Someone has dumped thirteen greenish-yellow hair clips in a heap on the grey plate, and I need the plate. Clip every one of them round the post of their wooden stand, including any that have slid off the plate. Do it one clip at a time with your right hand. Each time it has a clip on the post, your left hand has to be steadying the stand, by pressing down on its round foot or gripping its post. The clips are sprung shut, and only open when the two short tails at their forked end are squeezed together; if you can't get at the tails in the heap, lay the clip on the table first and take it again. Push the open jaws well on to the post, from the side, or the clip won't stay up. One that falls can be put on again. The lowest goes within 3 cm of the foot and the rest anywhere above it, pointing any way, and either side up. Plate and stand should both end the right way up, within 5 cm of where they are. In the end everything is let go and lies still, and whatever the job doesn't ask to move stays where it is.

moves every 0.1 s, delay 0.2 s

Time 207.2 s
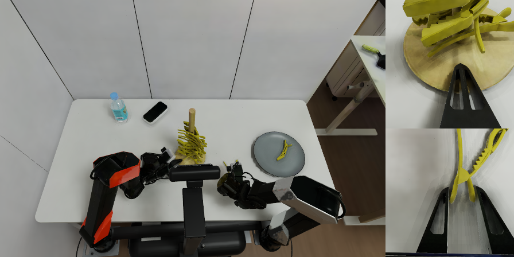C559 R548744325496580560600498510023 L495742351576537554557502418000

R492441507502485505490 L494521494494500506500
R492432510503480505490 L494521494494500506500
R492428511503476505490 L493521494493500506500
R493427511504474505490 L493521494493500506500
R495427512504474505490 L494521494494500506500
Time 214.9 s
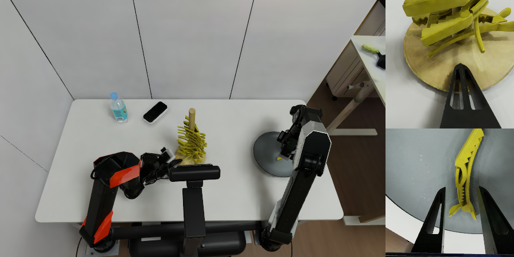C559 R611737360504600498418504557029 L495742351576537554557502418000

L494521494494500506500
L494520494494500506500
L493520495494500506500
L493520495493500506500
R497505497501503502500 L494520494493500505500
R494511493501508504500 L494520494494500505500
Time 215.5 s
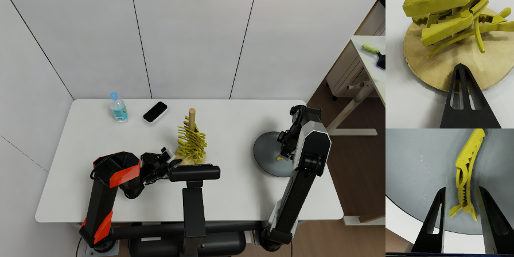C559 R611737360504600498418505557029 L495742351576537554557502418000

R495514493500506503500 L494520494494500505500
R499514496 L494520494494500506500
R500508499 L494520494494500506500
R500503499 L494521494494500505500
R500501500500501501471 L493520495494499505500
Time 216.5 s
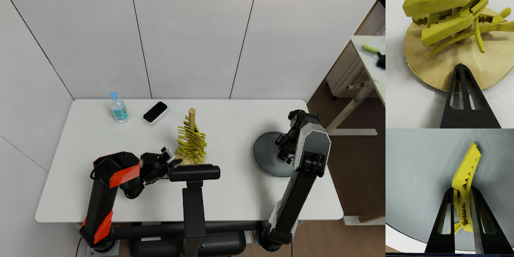C559 R609742359501600499422502562015 L495742351576537554557502418000

L494521494494500505500
L494521494494500505500
L494521494494500506500
L494521494493500506500
L494522494493500506500
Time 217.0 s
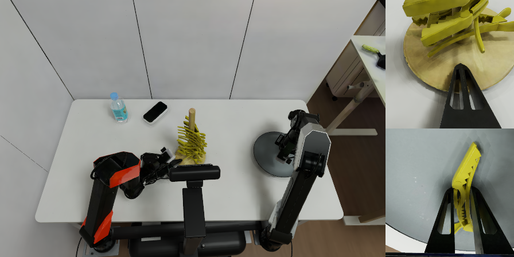C559 R609742359501600499422502562015 L495742351576537554557502418000

L494521494494500506500
L494521494494500506500
L493521494493500506500
R500486499 L493521495493499506500
R499473499 L494521494494500506500
R479472497501507500490 L494521494494500506500
R458478494501514501490 L493521494494500505500
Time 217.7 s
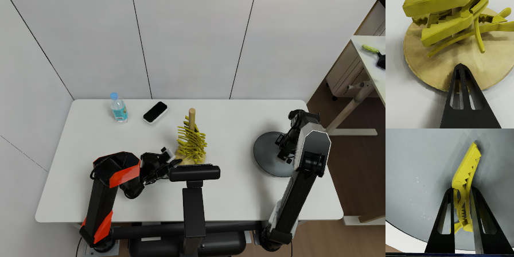C559 R609738358501600497422502562015 L495742351576537554557502418000

R439489489500515501490 L493521494494499505500
R434496486500516501490 L494521494493500506500
R432500485500515502490 L494521494493500506500
R433501485500515502490 L493521495494500506500
R433501485500516501490 L494521494494500506500
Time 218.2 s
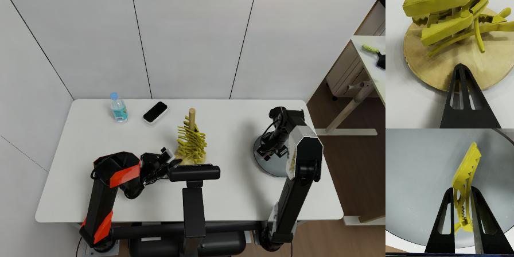C559 R584733353499600499447501585015 L495742351576537554557502418000

R432501485500515501490 L494521494493500506500
R435502486500514502490 L494521494494500506500
R440504487500513501490 L494521494494500506500
R459514492500508501490 L493521494494500505500
R474524496500503501490 L493521494494499505500
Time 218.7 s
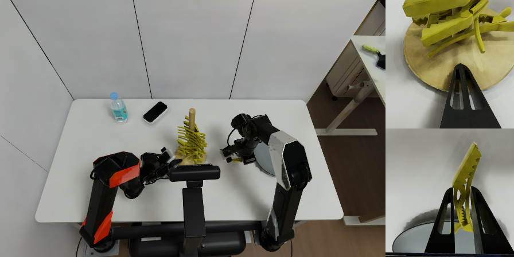C559 R553734346496600499477500597015 L495742351576537554557502418000

R491526497 L494521494493500506500
R497523497 L494521494493500506500
R500513498499499499532 L493521495494500506500
R500505498499499499532 L493521494494500506500
R500501499500500500525 L494521494494500506500
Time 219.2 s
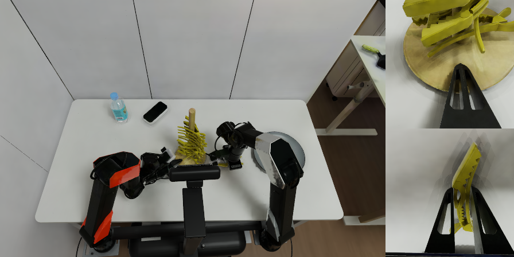C559 R547743345495600499480500598020 L495742351576537554557502418000

R500500499500500500507 L494521494494500506500
L494521494494500506500
L493521494494500506500
L493521494494500506500
L493521494493500506500
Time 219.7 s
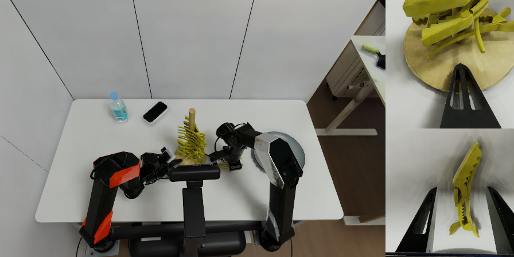C559 R547744345495600499480500598045 L495742351576537554557502418000

L494521494494500506500
L494521494494500506500
L494521494494500506500
L493521494494500505500
L493521494494499506500
L494521494493500506500
L493521494493500506500
L493521495494500506500
L494521494494500506500
L494521494494500506500
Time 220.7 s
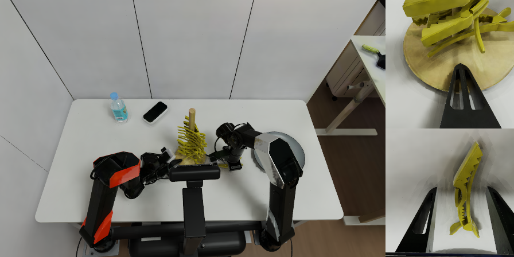C559 R547744345495600499480500598045 L495742351576537554557502418000

R501487501500500502500 L494521494494500506500
R503474502499501505500 L493521494494500506500
R514479507498503521500 L493521494494500506500
R525492511497506534500 L493521494494500506500
R535502511496510532500 L494521494494500506500
R532505509495509527500 L494521494494500506500
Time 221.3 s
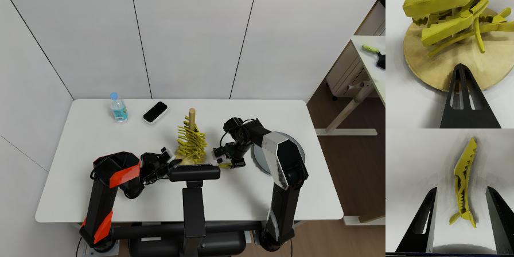C559 R550737346469595495480499598045 L495742351576537554557502418000

R523505506496506520500 L494521494494500506500
R518506505496505514500 L493521494494500506500
R509504501498502507500 L493521495494499506500
R505503501 L493521494494500506500
L493521494494500506500
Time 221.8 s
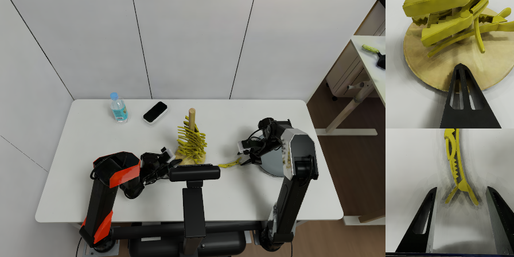C559 R560739349440580493488500599045 L495742351576537554557502418000

L493521495494499506500
L494521494494500506500
L493521494493500506500
L493521495494499506500
L493521494494500506500
R500506500499501502500 L493521494494500506500
R501513500499502503500 L493520494494500505500
R501516500 L494520494494500505500
R501514499 L494521494494500506500
R500508500 L494521494494500506500
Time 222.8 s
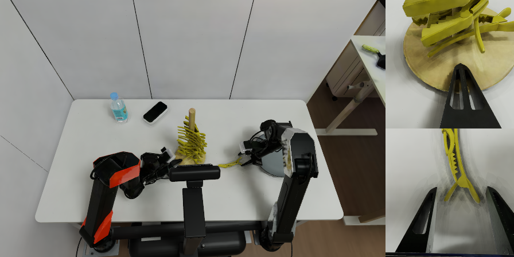C559 R560742349438578494490500599045 L495742351576537554557502418000

R500503500 L494521494493500506500
R500501500500501500460 L493522494493500506500
R500501500500501499460 L494521494494500506500
R501501500500500499467 L494521494494500506500
R501501500500500499477 L494521494494500505500
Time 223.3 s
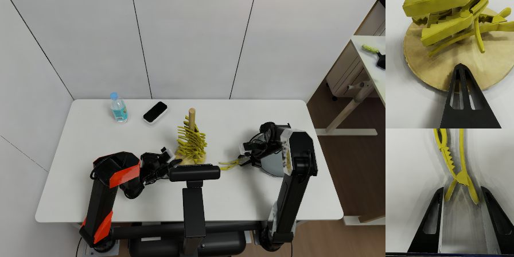C559 R560744349437577494490499599024 L495742351576537554557502418000

R501500500500500499477 L493521495494499505500
R500500500500500499477 L493521494494500506500
L494521494493500506500
L494521494493500506500
L494521494494500506500
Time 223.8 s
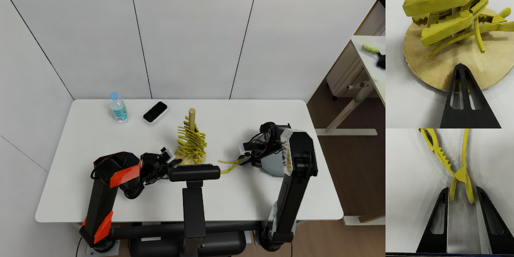C559 R560744349438578494490499599024 L495742351576537554557502418000

L494521494494500506500
L494521494493500506500
L493521495493499506500
L493521495494500506500
L493520494494500506500
L494520494494500506500
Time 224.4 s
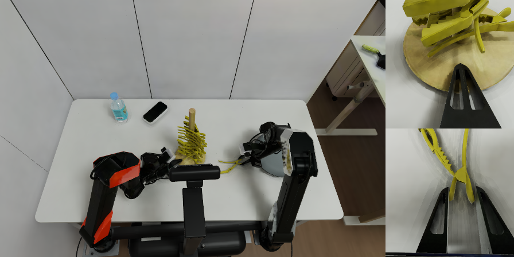C559 R560744349438578494490499599024 L495742351576537554557502418000

R500486499 L494520494494500506500
R500471499 L494520494494500505500
R493451496501507501490 L493520494494500505500
R488440492501513501490 L493520494494500506500
R483433486502517502490 L494521494494500506500
R481432483503519501490 L494521494493500506500
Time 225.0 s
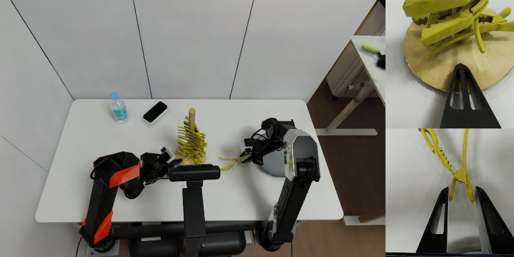C559 R559733347439579496497503600024 L495742351576537554557502418000

R479431480503520501490 L494521494493500506500
R478430480503519501490 L494521494494500506500
R478431480503518501490 L494521494494500505500
R478431480503518502490 L493521494494500505500
R471440487503516502490 L493521494494500506500
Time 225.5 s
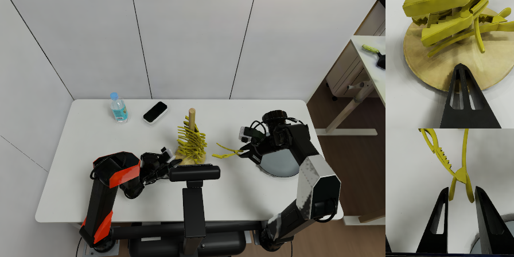C559 R550699338443580520539505592024 L495742351576537554557502418000

R464448494503513502490 L494521494493500506500
R459473507502505502490 L494521494493500506500
R458495517 L494521494494500506500
R468507518 L494521494494500506500
R476506514 L494521494493500506500
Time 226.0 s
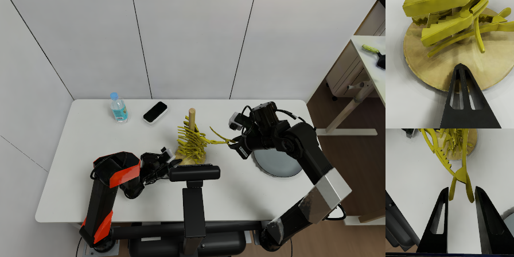C559 R535680338448578534557503582023 L495742351576537554557502418000

R488501507 L493521494493500506500
R494498502 L493521494494500506500
R498498500 L494520494494500505500
R499498500 L494520494494500505500
R499498500 L494521494494500506500
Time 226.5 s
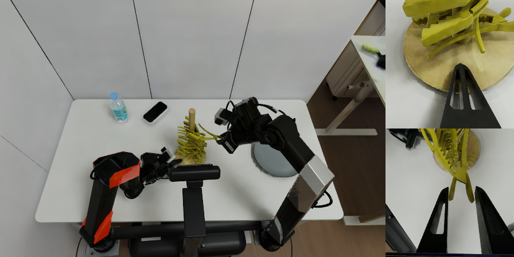C559 R529682341448579533556503583023 L495742351576537554557502418000

R499498500 L494521494494500506500
L494521494494500506500
L493521494494500506500
L493521494494500506500
L493521494494500506500
L494522494494500506500
R491500509500500498490 L494522494494500506500
R482500518501500497490 L494522494494500505500
R476502522 L493522494494500506500
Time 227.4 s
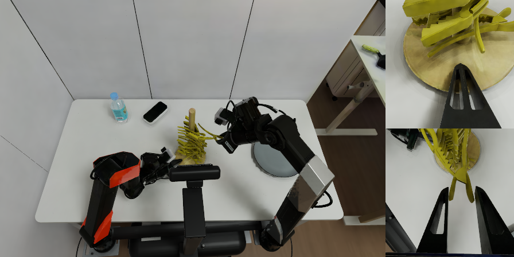C559 R529681342447578533556503583023 L495742351576537554557502418000

R476504521 L493522494493500506500
R480502516 L494522494493500506500
R483502512 L494522494493500506500
R490501506 L494521494493500506500
R496501503 L494521494493500506500
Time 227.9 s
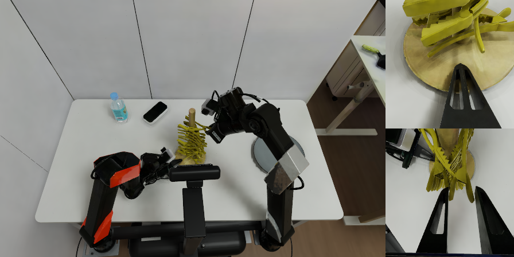C559 R519681350449579534556501583023 L495742351576536554557502418000

R499501501500501500526 L493521494493500506500
R500500501500501500526 L493521494494500506500
R500501500500501499521 L493521494494500506500
L494521494493500506500
L494521494493500506500
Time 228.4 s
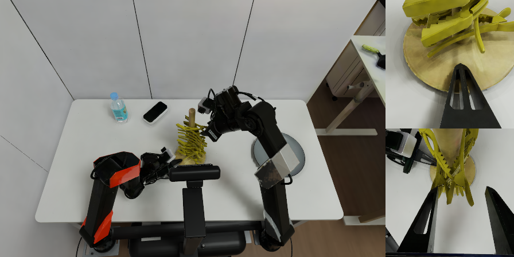C559 R517681352449579534556501583046 L495742351576537554557502418000

L493521494494500506500
L493521494494500506500
L494521494494500506500
L493521494494500506500
L493521494494500506500
